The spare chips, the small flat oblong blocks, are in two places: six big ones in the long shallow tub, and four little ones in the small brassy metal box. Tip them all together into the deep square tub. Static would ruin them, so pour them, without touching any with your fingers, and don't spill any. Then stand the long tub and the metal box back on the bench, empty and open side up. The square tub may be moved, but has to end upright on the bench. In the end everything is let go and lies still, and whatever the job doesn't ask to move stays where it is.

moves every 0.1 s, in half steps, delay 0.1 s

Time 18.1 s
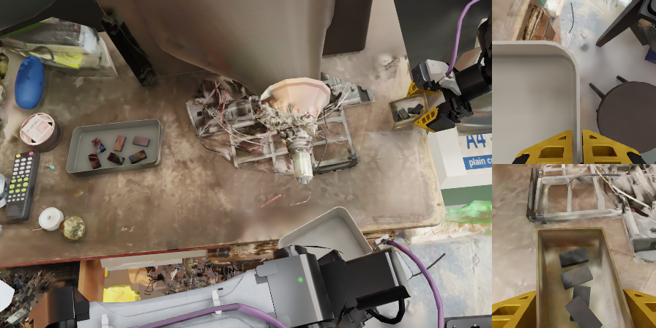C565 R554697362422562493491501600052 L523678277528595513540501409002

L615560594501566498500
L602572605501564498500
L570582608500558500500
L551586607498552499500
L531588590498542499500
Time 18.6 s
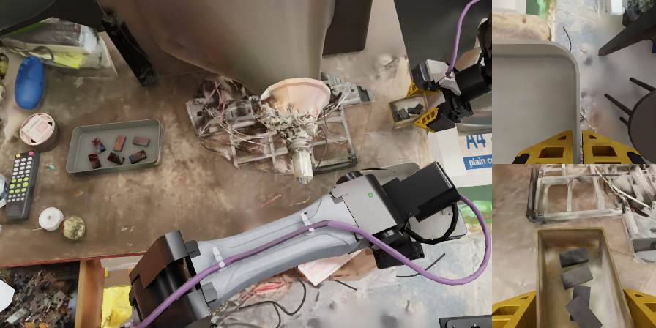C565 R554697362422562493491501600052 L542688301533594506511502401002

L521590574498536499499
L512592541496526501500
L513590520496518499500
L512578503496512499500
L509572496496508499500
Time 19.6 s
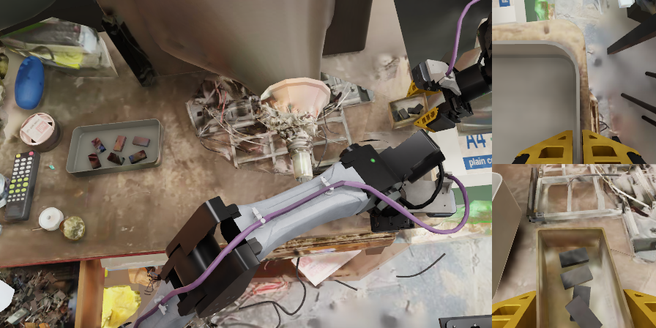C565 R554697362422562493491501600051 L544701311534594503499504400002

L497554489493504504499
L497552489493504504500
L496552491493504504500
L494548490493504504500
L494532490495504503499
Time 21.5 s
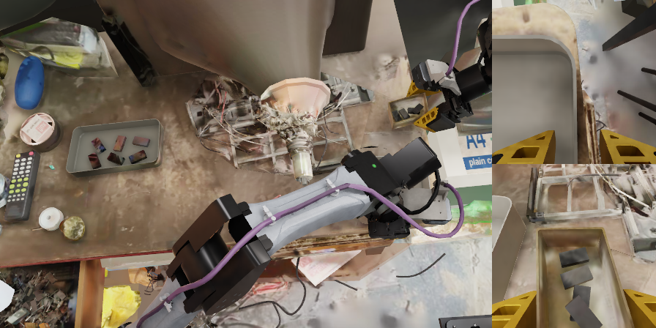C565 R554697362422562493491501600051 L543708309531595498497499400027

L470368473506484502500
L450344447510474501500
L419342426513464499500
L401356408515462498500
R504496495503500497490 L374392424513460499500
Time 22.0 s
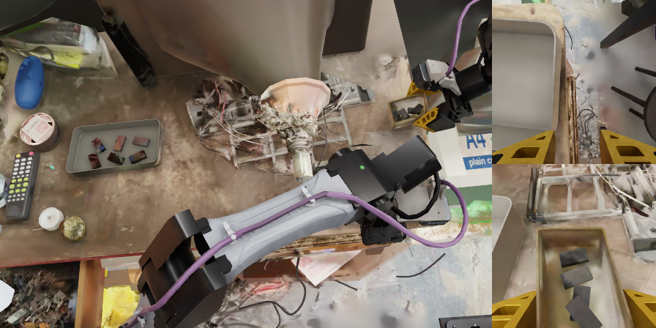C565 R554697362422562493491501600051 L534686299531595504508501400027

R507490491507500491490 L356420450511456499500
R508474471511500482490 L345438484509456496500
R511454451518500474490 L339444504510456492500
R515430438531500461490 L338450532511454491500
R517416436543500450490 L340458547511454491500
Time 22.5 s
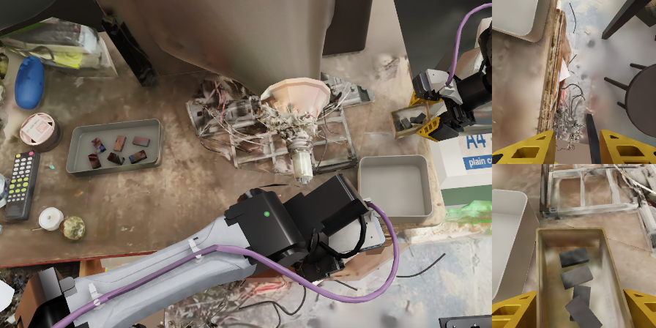C565 R556695354426567494491500600051 L504676292530594512530503405027

R517434438549498443490 L345470559511456491500
R514456442547498440490 L346484561510458492500
R516480450543498441490 L350494563510462494500
R520490458541500443490 L358498565510466494500
R520492472538502452490 L366504565510468492500
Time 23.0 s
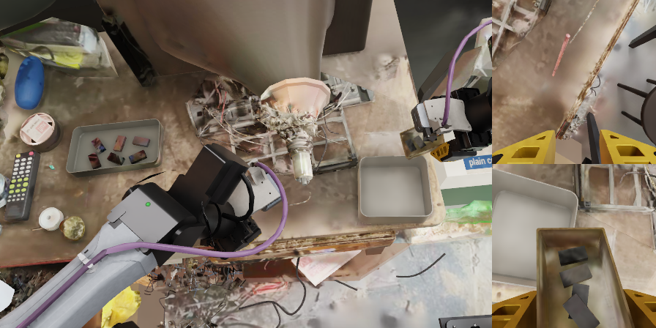C565 R556685339449586509484480597051 L471675306527593526561505421027

R518490480536502460490 L369506568513468491500
R516490494529504471490 L373506571517470492500
R512490501525504478490 L375504578519470491500
R510490509521504485490 L374504580521470491500
R508490508518504488490 L372512581521470493500
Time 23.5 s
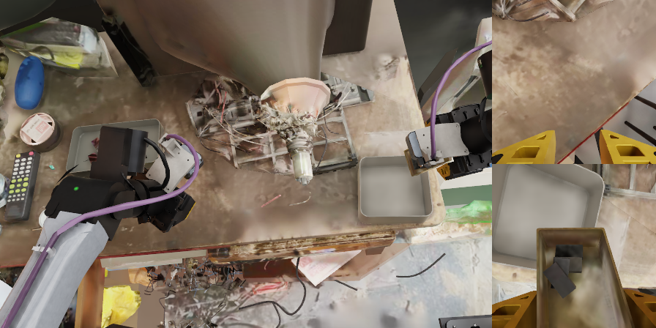C565 R558685333462591516479474594051 L441680320520591535582504443027

R506488510517502490490 L371518579520470495500
R503488511517502492490 L367518577520470495500
R503486511517502492490 L363514576522470496500
R504486509515502492490 L358512579524470496500
R502488509512502493490 L355502583527470499500
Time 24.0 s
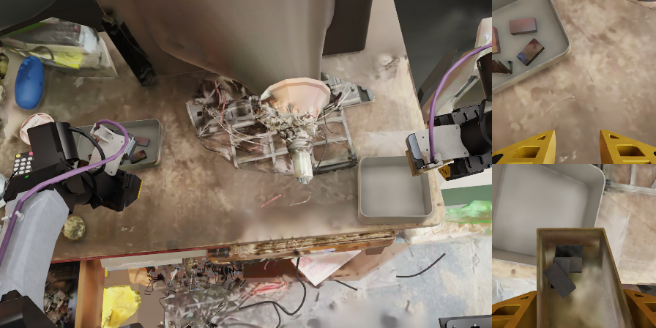C565 R558684334464591520478471593051 L413690330514590540595499469027

R502494509509502496490 L348492591531470500500
R503500505 L351486590532470503500
L353488582531470502500
L377486570526476503500
L394484560524478504500
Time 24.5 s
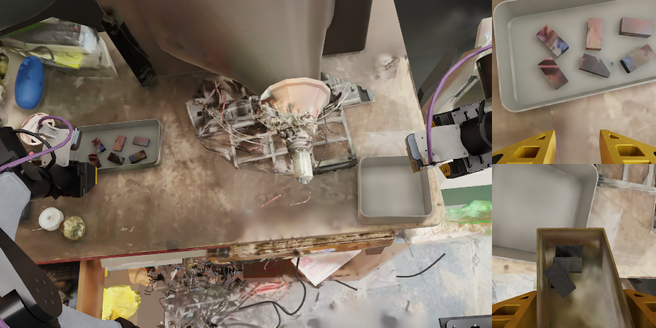C565 R558684335466591523479468592051 L385697341506587549600498490027

L424476550522484504500
L443474540518488503500
L462470533515492504500
L471468529514494504500
L479468525514496504500
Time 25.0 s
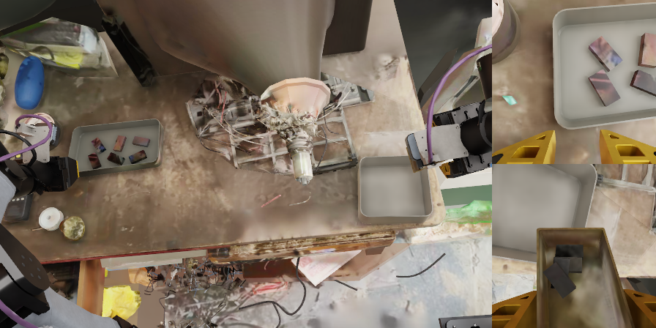C565 R558684335466591524479468592051 L377699344503585553600498496027

L479468523514496504500
L479468523512496503500
L480470521512496503500
L482474520509498505500
L491484512508498502500
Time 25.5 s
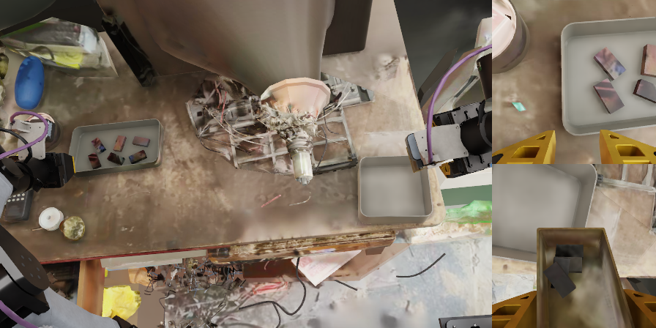C565 R558684335466591524479468592051 L375696346502583556600500498027

L496492505
L499496502
hold
hold
hold
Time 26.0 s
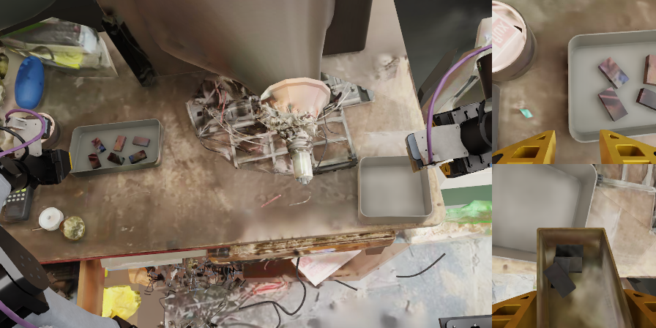C565 R558684335466591524479468592051 L374695347501582558600500498027

R505498504504502493490 L498512516
R512498509509504484490 L494524536
R510494509519504470490 L493546562
R506492510526502459490 L492562581498498501500
R502488509533498449490 L502566577
R505486514539498440490 L503562565
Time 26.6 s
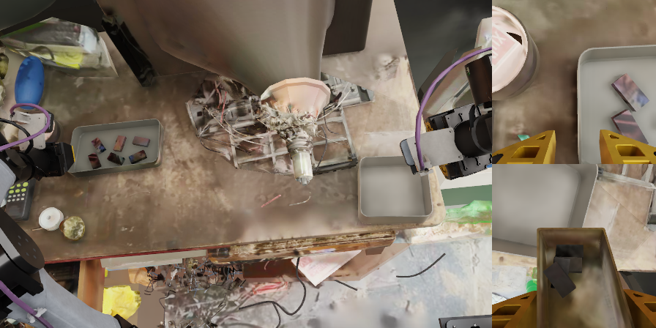C565 R557681334478592532471463588051 L373704357503582557600498498027

R503490518540496436490 L500548537500498506500
R503494519543496435490 L496538522500498506500
R502496521541494434490 L496522514500498506500
R500496523542492437490 L500518508498498506500
R500496523542492439490 L503518503496500505500
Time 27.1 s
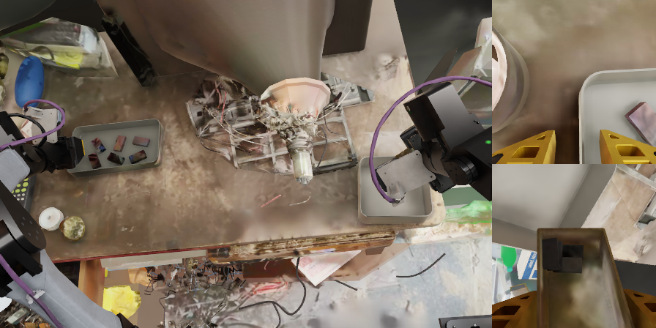C565 R552681333504587549447460575051 L372709362502581559600498499027

R498500522540490438490 L506518502495500505500
R497504518538488436490 L507520498493500504500
R495504517536486435490 L507520498493500502500
R496502514537486433490 L507518498493500502500
R496496514537488433490 L507512498
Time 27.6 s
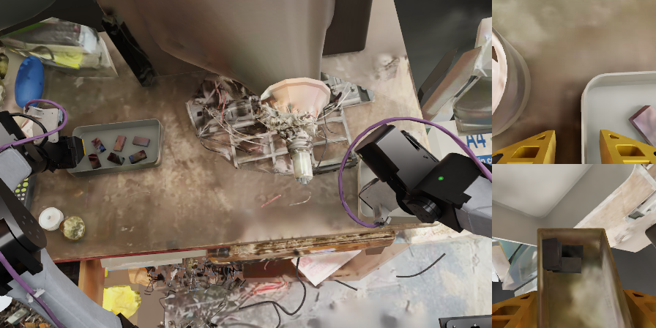C565 R547683332522572566426468560051 L372711362501581558600500500027

R495488511539488434490 L502506499498500501474
R493482509539488432490 L502502499500500500474
R495472505541488433490 L501502498500500500490
R493464502543488433490
R496460499542490439490
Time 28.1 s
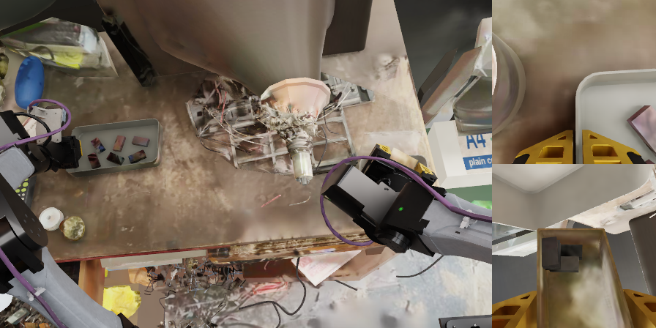C565 R542682331532550581412484544051 L372711362500582557600501500002

R496460499541492443490
R500468500531496455490 L501488498
R502478499525500463490 L501474498
R506486500518502472490 L502452499
R508492500515504475490 L502430499
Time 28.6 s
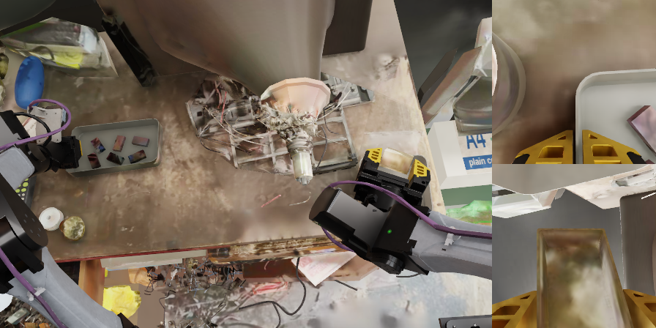C565 R540678330533533588407494537051 L372711362500582557600501500002

R510494501512504478490 L501414498
R508496500510504480490 L501400498
R508496500510504480490 L499400504
R508496500510504480490 L498410506506500502499
R508496500509504484490 L501428504506502502499
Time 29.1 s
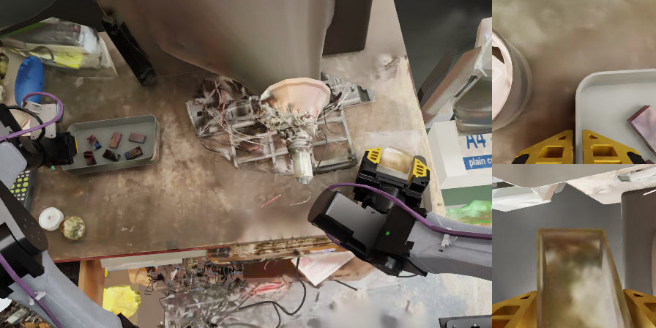C565 R541678330535530589407498537051 L372705362500583555600500500003

R506494500507504489490 L501440502
R506492500506502493490 L501444502506502502499
R502494499 L501442504508502502499
L498440506508502502499
L498440508508502502499
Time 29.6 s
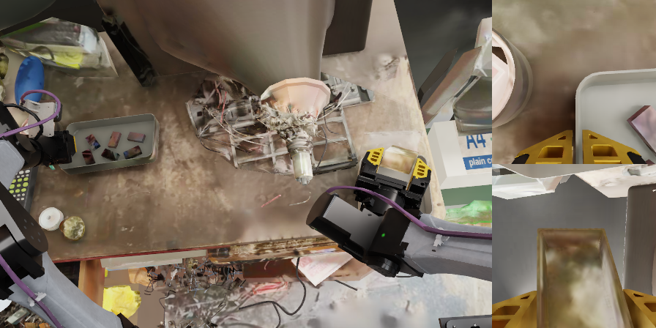C565 R541677330538525589408501539051 L373704361501584554600499500003

L497444510510502503499
L498460508508500502499
L502486501
L504504499
L504510499
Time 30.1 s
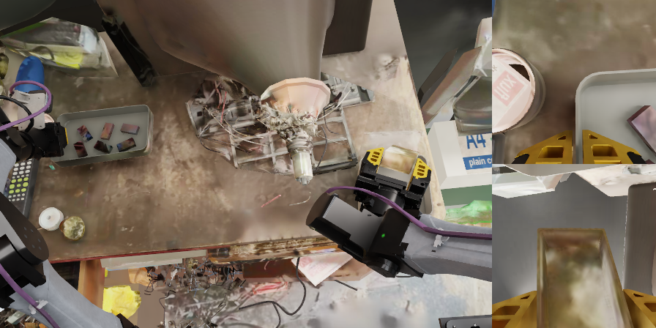C565 R541677330538525589408501539051 L372696362499582557600501500003

L502508499
L502508501
L502508501
L502508501
L500508500
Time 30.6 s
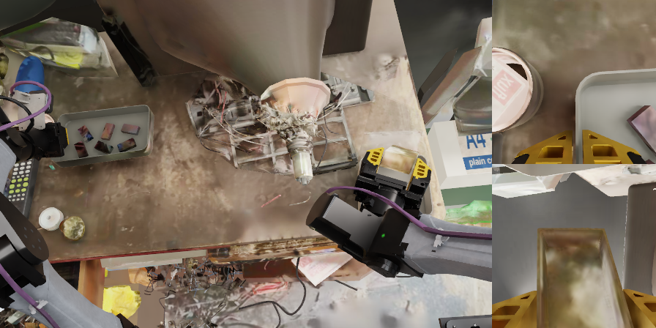C565 R541677330538525589408501539051 L372696362500582557600501500003

L500508500
L500508500
L500508500
L500508500
L500506500
L500506500
L500506500
L500506500
L500506500
R501508502492500508490 L500506500
R503514503482500512490 L500506500
R509512511472504527490 L500506500
R516504517464508540490
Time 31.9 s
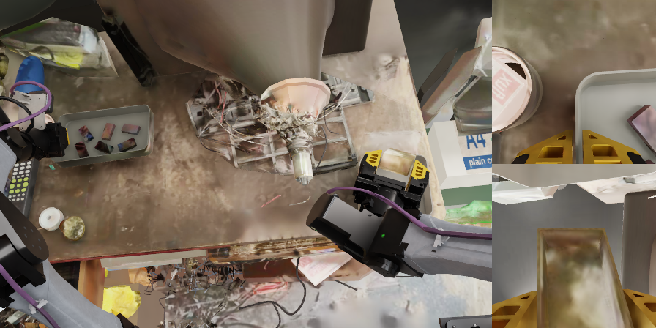C565 R541680330535533588407502537051 L372697362500582557600500500003

R519494530456516554490
R516494531450518563490
R510500532443520565490
R507506527440520567490
R504508524438520568490
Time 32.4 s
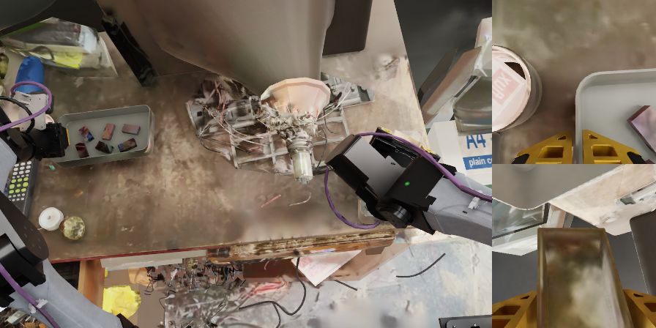C565 R545678339528566570416481551051 L372697362500582557600500500003

R500514523438520568490
R497524520436518567490
R493530517433518569490
R491528516435518571490
R489522518436520574490
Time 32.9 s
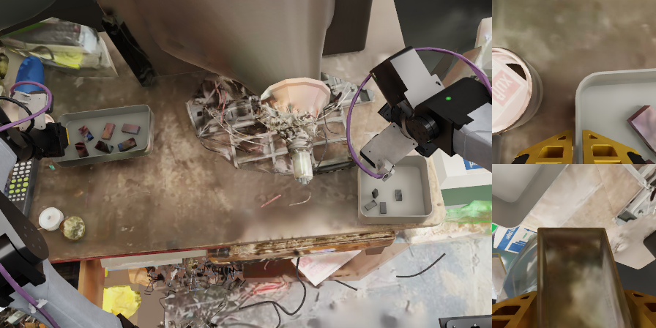C565 R549678348505591541435472571051 L372697362500582557600500500003

R486524515438520576490 L514496494498504499499
R484524514440520577490 L526490488497508497499
R484526512439520579490 L556464484495518496499
R484526512440522581490 L584436482496526499499
R486526513442524582490 L616404472496536499499
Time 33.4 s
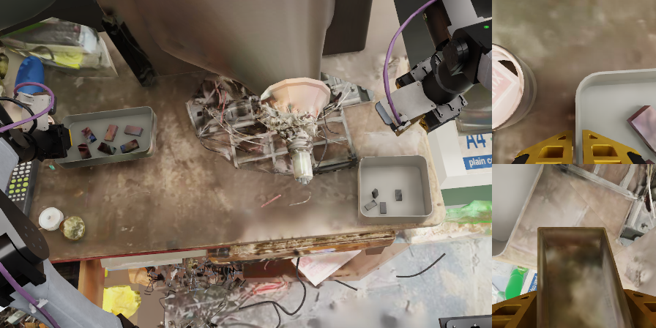C565 R552684357471595513458475587051 L377697361503583555600498497003

R487526511442524584490 L634374466500540500499
R487530511444524582490 L640364460500542500499
R486532513449524581490 L640372451498542499499
R487546509453520572490 L639382447496542501499
R489556509459516566490 L635380448497542503499
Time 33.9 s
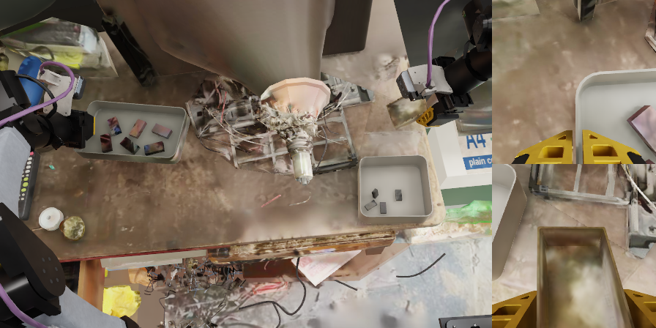C565 R554696362437577495480490598051 L402678358516583553596499473003

R490562506472508550490 L632370451502542509499
R492562500479502538490 L630364449505542512499
R491544495489500526490 L627366446506542514499
R492530498492500521490 L622372442505540518499
R494516498495502517490 L616378441509538521499
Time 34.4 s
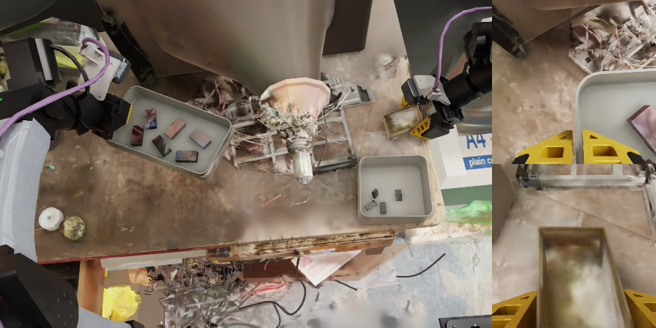C565 R554710362427567487481499598051 L430657353528582550585504447003

R494512498495502517490 L613384438510536524499
R494506500496504515490 L613388438513536527499
R496504501496504515490 L611388441517534528499
R496504501494504515490 L614398448521532529499
R496504501494504515490 L612410454525530530499
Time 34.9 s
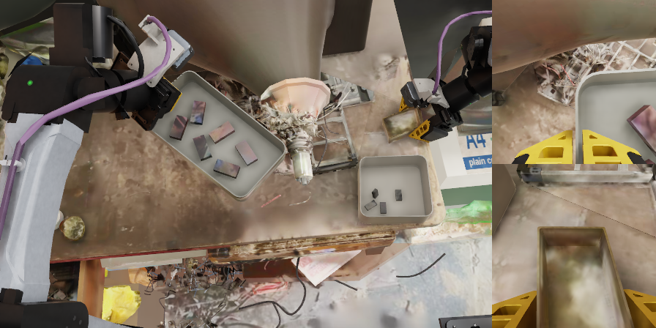C565 R554711362426566486480499598051 L459638347533580550566518427003

R496504501494504515525 L615432465527528530499
R496502499494504513525 L618450477527524530499
R499502498493504511521 L621466490529522529499
R499496498495504509500 L623470497532520527499
R501482496494504507500 L626468503539518525499
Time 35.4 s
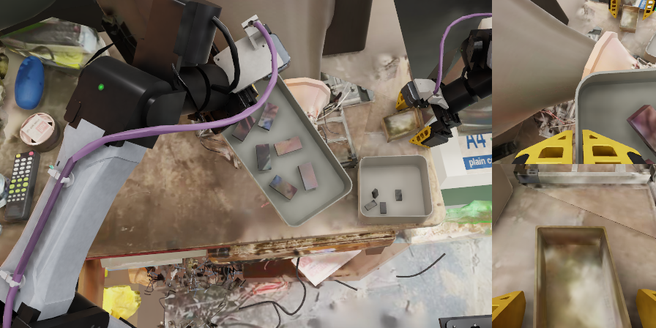C565 R553712363423563486482499598074 L491632340536577552542536417003

R500470492491504504500 L629458513546520521499
R508438492491508502500 L634460524553520517499
R516410494494512500500 L637460536558522514499
R544376491496520499519 L635468554563524511499
R569342490501530498519 L631472565568526508499
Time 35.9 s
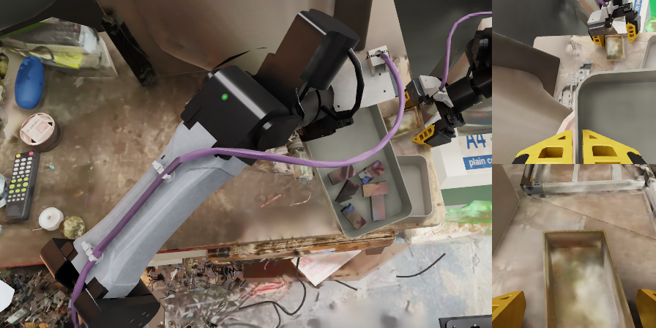C565 R555707362421560487486503599082 L522635339539570559519557420003

R588338483502536499510 L617478580571528505499
R595358470501536498500 L609478588574530502499
R579400462494532498500 L587492592570528501499
R561430461492526500500 L572504594566526502499
R536448466492518500500 L547506586556522501499
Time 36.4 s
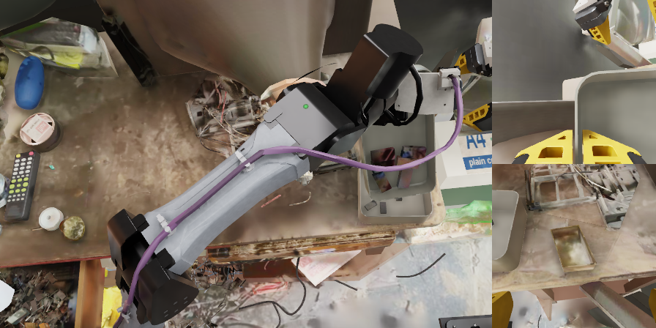C565 R575685361421561508508498600092 L543645351550553568500579439003

R520456472494514500500 L528498578550518499499
R506462477496508499500 L507484564538510496499
R498466479496506499500 L498474551530506496499
R495468482 L499466535524502494499
R494470484 L499466525520500495499
